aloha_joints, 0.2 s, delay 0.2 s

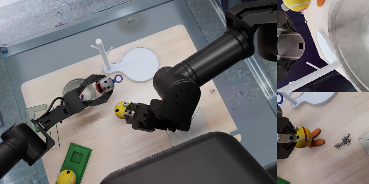R joints -73 -36 105 -129 68 -39 70, 267 -7 145, 36 24 -90, -81 56 -17, 17. L joints -50 54 -96 -87 -156 29 10, 405 33 131, 22 -93 -30, 92 9 38, 56. Camera 146 8 904, 23 -10 -97, -38 -92 0
[-0.871, 0.942, -1.670, -1.526, -2.726, 0.510, 0.180, 0.52, -1.271, -0.633, 1.838, -2.248, 1.184, -0.688, 1.216, 0.16]

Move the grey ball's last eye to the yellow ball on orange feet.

[-0.871, 0.942, -1.670, -1.526, -2.726, 0.510, 0.180, 0.37, -1.260, -0.620, 1.841, -2.220, 1.204, -0.686, 1.199, 0.00]
